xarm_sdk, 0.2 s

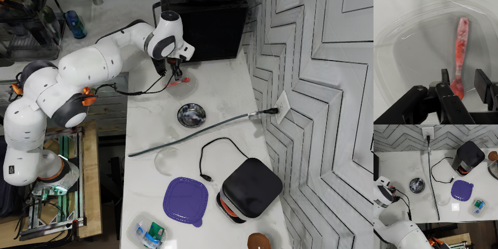R 618 306 77, 0 0 -100, -16 99 0, 35. Camera 528 -435 1006, 8 45 -89, 98 -21 -1
arm.set_servo_cartesian([618.2, 305.9, 77.0, 179.9, -0.2, -171.1])
arm.set_gripper_position(337)

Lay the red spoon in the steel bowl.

arm.set_servo_cartesian([617.8, 307.6, 75.2, 180.1, -0.2, -171.2])
arm.set_gripper_position(333)
